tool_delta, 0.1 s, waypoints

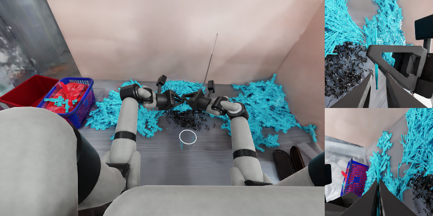R 103 494 550, -69 25 68, 45 89 13, 2. L 83 493 516, 86 39 33, 50 -77 -39, 18. Base. Camera 642, 0 72 69, 100 0 0

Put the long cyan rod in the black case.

R504494497499500500498 L499502476501500500502 B500500499
